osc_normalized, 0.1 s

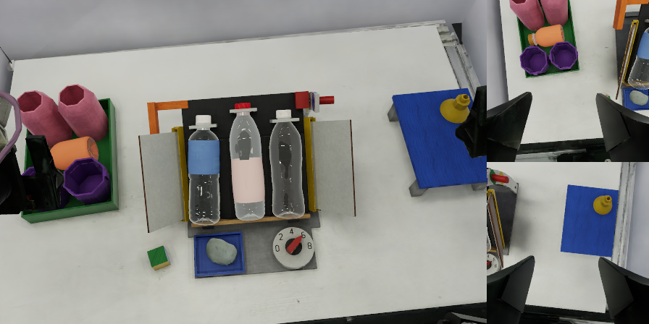R 303 -353 314, 77 8 -63, 10 -100 0, 86. L 296 349 308, 76 -6 -64, -8 -100 -1, 87. Camera 5 46 888, 43 -3 -90, -10 -99 -2

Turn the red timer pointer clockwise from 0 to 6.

[0.000, 0.000, 0.000, 0.001, 0.004, -0.002, -1.00, 0.000, 0.000, 0.000, 0.000, 0.000, 0.000, -1.00]
